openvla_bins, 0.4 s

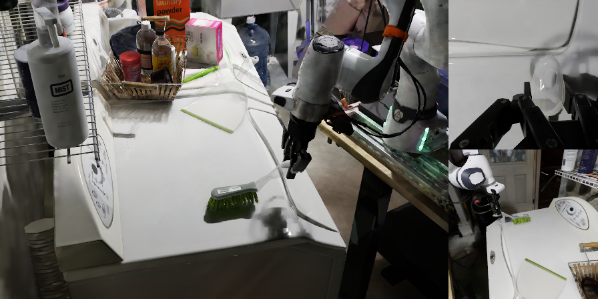R 161 50 1313, -18 80 57, 21 60 -78, 39. Camera 920, 0 -80 -60

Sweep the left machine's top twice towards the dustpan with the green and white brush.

121 106 156 130 132 124 0
